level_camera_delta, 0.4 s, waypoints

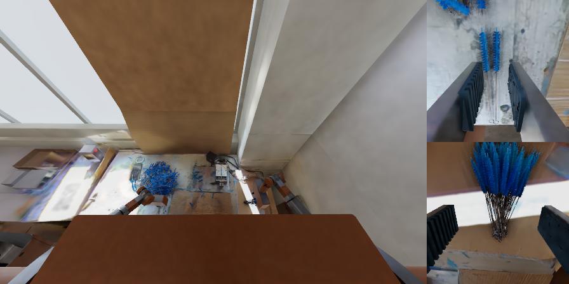R 294 908 262, 0 100 0, 10 0 -100, 70. L -394 948 232, 0 100 0, 100 0 -4, 21. Base. Camera 985, 0 75 66, 100 1 0

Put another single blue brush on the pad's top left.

R500500500500500500499 L501491502500500500501 B500500500
